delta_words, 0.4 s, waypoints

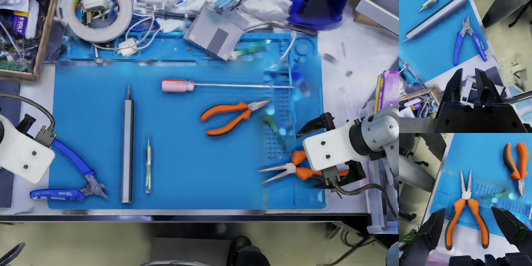R 202 812 115, -50 85 -15, -28 1 96, 80. L -241 754 109, 22 97 -14, -50 -1 -87, 21. Camera 847, 2 98 19, 100 -2 0

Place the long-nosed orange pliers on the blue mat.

R right 3 down 29 near 3 tipaway 0 open 1 L right 0 open 1
